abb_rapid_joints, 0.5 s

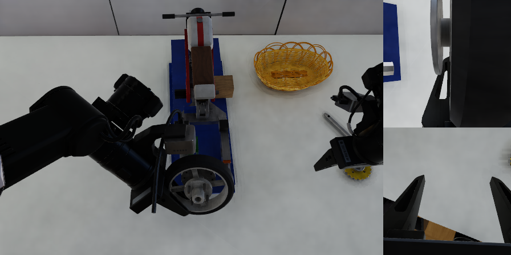R joints 8 105 -76 60 17 -5, 264 -247 88, 1 26 -96, 21 -94 -26, 72. L joints -39 108 -82 51 -51 32, 172 29 141, -38 -69 -62, -85 0 52, 22. Camera 37 12 684, 45 1 -89, 2 -100 0
T_ROB_R: MoveAbsJ [7.9,104.7,-76.4,59.7,16.8,-4.5], vmax, fine, tool0;
T_ROB_R: g_MoveTo 71.9;
T_ROB_L: MoveAbsJ [-38.9,108.3,-82.3,51.3,-50.7,31.9], vmax, fine, tool0;
T_ROB_L: g_MoveTo 21.9;

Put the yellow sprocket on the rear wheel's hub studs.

T_ROB_R: MoveAbsJ [0.9,110.9,-75.8,55.0,2.4,11.0], vmax, fine, tool0;
T_ROB_L: g_MoveTo 0.0;
